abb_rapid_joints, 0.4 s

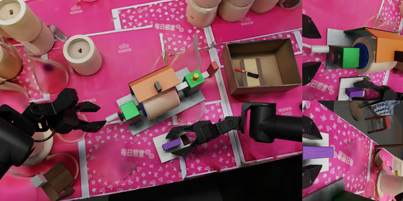R joints -47 -61 102 -98 -32 -19 30, 261 -66 45, -9 83 -55, 99 11 0, 55. L joints -67 69 -80 -111 45 37 -45, 412 164 168, 5 -58 -82, -97 -21 9, 50. Camera 213 28 1021, 24 -6 -97, -25 -97 0
T_ROB_R: MoveAbsJ [-47.5,-61.5,102.2,-97.7,-31.6,-19.0,29.7], vmax, fine, tool0;
T_ROB_R: g_MoveTo 54.5;
T_ROB_L: MoveAbsJ [-67.4,68.6,-79.6,-110.9,44.8,36.6,-45.0], vmax, fine, tool0;
T_ROB_L: g_MoveTo 49.6;

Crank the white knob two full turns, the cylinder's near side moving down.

T_ROB_R: MoveAbsJ [-51.9,-71.6,101.1,-107.8,-33.9,-16.4,34.1], vmax, fine, tool0;
T_ROB_R: g_MoveTo 54.7;
T_ROB_L: g_MoveTo 50.1;
